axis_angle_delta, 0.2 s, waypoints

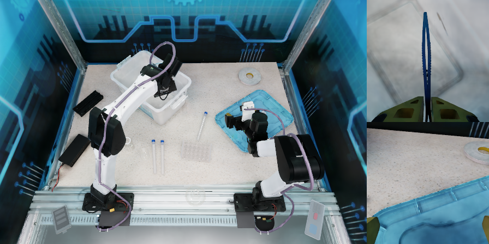R 382 -253 87, 90 20 -38, 23 -97 3, 93. L 442 93 186, 52 9 -85, 29 -95 8, 4. Camera -169 0 953, 50 0 -87, 0 -100 0

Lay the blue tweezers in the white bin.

right position: 0.0 0.0 0.0
left position: 2.9 0.8 -1.5; rotation: -0.92 -0.36 -0.18 4.5; gripper: 0.0
